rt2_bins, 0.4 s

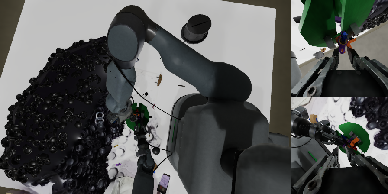R 305 -44 266, -28 24 -93, 71 -61 -37, 23. L 290 -45 191, 32 -85 -43, 89 11 45, 24. Camera 246 -89 1187, 2 -12 -99, -99 -16 0

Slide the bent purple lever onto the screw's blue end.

0 128 128 128 128 128 128 196 124 146 137 131 129 130 186
